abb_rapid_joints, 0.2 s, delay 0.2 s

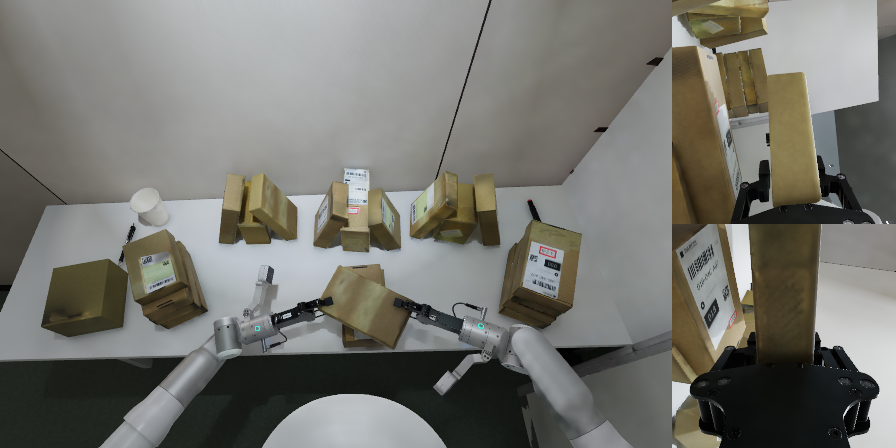R joints -3 61 -15 -113 -46 -40 -5, 377 -109 180, 38 92 -12, -6 15 99, 40. L joints -14 51 41 -95 -123 42 -31, 388 61 154, 27 -95 16, -6 15 99, 41. Camera 105 -3 1030, 50 5 -87, 2 -100 -4
T_ROB_R: MoveAbsJ [-2.9,61.3,-15.4,-112.7,-45.7,-40.1,-4.7], vmax, fine, tool0;
T_ROB_R: g_MoveTo 39.6;
T_ROB_L: MoveAbsJ [-14.5,50.7,41.2,-95.4,-123.2,41.8,-31.3], vmax, fine, tool0;
T_ROB_L: g_MoveTo 40.7;

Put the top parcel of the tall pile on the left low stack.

T_ROB_R: MoveAbsJ [-2.9,61.3,-15.5,-112.7,-45.7,-40.1,-4.7], vmax, fine, tool0;
T_ROB_R: g_MoveTo 0.0;
T_ROB_L: MoveAbsJ [-14.6,50.9,41.2,-95.7,-123.6,41.7,-30.9], vmax, fine, tool0;
T_ROB_L: g_MoveTo 0.0;
